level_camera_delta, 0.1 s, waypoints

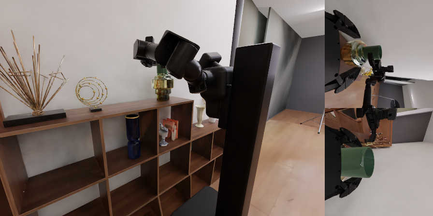R -27 -63 1181, -98 7 -19, -19 1 98, 96. L -36 -64 1041, 26 18 95, 96 0 -27, 105. Camera 614, 0 24 97, 100 0 0

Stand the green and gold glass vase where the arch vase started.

R502484501500502505459 L500500499
